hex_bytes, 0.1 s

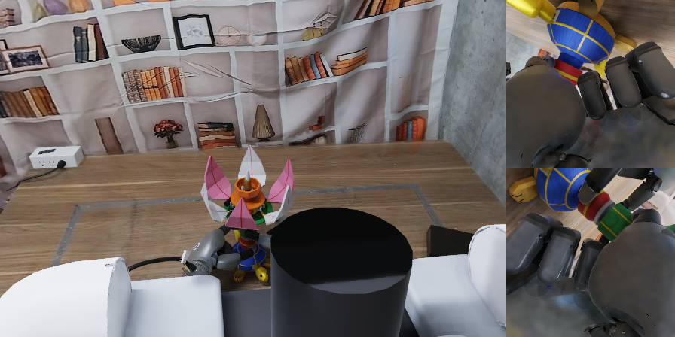R -10 691 704, -86 36 35, -46 -28 -84, 41, tips -35 -148 228, -33 -199 229, -7 -148 128, 12 -151 122, 32 -151 116. L -13 744 706, 76 50 41, -47 -1 88, 39, tips -44 145 232, -45 195 233, -12 147 136, 10 150 133, 29 151 125. Camera 813, 0 59 81, 100 0 0

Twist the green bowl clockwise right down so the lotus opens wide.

7E87F37F17F77F87F050C7DD8528087E17AA804800800800800800800800800800800800800800800800FFF800800800800800800800800800800800800800800800
